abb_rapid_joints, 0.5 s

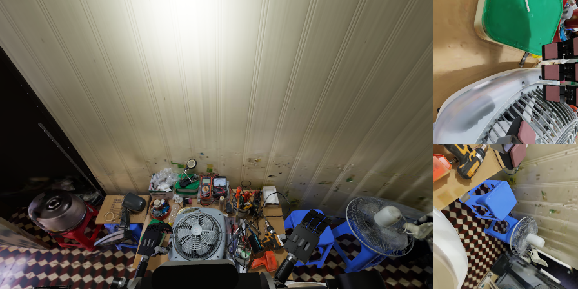R joints 95 -78 -132 -109 -91 86 63, 350 -470 397, 93 2 -37, 1 -100 -2, 117, tips -37 85 167, 68 210 227, 65 238 202, 64 257 170. L joints 78 90 69 27 38 64 143, 451 254 138, 32 -95 -4, -87 -31 39, 64, tips -25 -97 159, -19 -162 173, -25 -183 148, -27 -202 121. Camera -48 -41 1521, 69 -2 -73, -4 -100 -1
T_ROB_R: MoveAbsJ [94.7,-78.4,-132.2,-109.4,-90.6,86.1,63.5], vmax, fine, tool0;
T_ROB_R: g_MoveTo 117.0;
T_ROB_R: Set_thumb [-37.1,84.5,166.8];
T_ROB_R: Set_index [68.3,210.3,226.8];
T_ROB_R: Set_middle [65.4,238.3,202.3];
T_ROB_R: Set_ring [63.7,257.2,169.7];
T_ROB_L: MoveAbsJ [77.8,89.8,68.6,27.1,38.1,63.9,142.9], vmax, fine, tool0;
T_ROB_L: g_MoveTo 64.3;
T_ROB_L: Set_thumb [-24.6,-97.2,158.7];
T_ROB_L: Set_index [-18.9,-161.6,173.0];
T_ROB_L: Set_middle [-24.7,-183.2,148.2];
T_ROB_L: Set_ring [-26.9,-202.4,121.0];

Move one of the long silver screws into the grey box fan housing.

T_ROB_R: Set_thumb [-37.4,84.5,166.8];
T_ROB_R: Set_index [67.8,210.2,226.8];
T_ROB_R: Set_middle [64.9,238.2,202.2];
T_ROB_R: Set_ring [63.5,257.1,169.7];
T_ROB_L: MoveAbsJ [77.6,89.8,68.3,25.5,37.9,65.1,143.8], vmax, fine, tool0;
T_ROB_L: g_MoveTo 63.3;
T_ROB_L: Set_thumb [-24.6,-97.0,159.2];
T_ROB_L: Set_index [-18.4,-162.1,173.3];
T_ROB_L: Set_middle [-24.3,-183.3,148.2];
T_ROB_L: Set_ring [-27.3,-201.9,120.7];
